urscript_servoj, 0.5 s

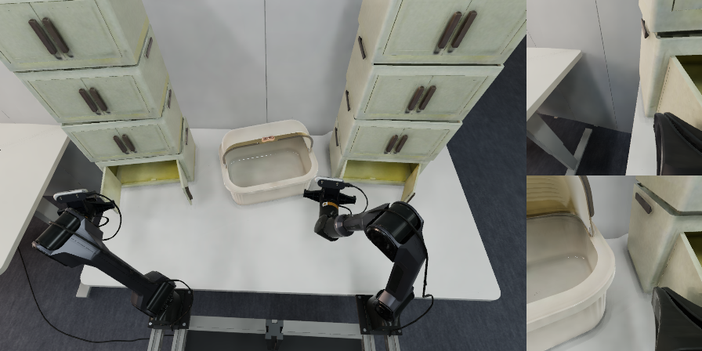R joints 41 106 -35 63 -57 -27, 382 -190 148, 91 -16 -39, -16 -99 4, 0. L joints 63 113 -47 62 -53 -23, 328 618 150, 90 24 -37, 23 -97 -7, 0. Camera -149 7 1024, 54 3 -84, 2 -100 -2
servoj([0.7226, 1.8491, -0.6148, 1.1076, -0.9962, -0.4677]) # right
rq_move(255) # right
servoj([1.1081, 1.9786, -0.8168, 1.0898, -0.9303, -0.3957]) # left
rq_move(255) # left

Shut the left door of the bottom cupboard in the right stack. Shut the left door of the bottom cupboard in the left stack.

servoj([0.5635, 1.7889, -0.4892, 1.0057, -0.9713, -0.4338]) # right
servoj([0.9577, 1.9212, -0.6864, 0.9374, -0.8764, -0.3230]) # left
